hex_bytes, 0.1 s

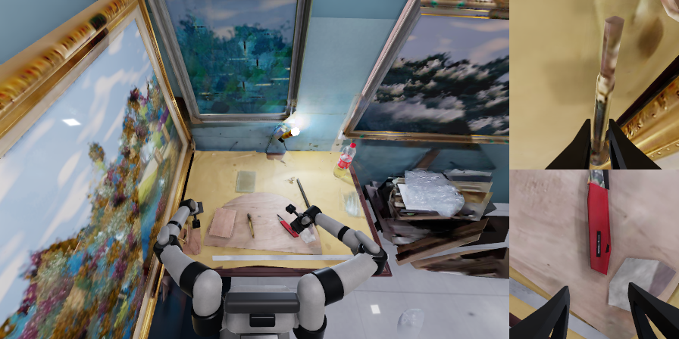R 250 1096 464, -14 98 15, 76 1 65, 49. L -355 1160 588, -31 89 32, -92 -21 -33, 14. Camera 1223, 1 79 62, 100 -2 0

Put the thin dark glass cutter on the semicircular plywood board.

80080080080080080071C86C7687B5803808807FFF
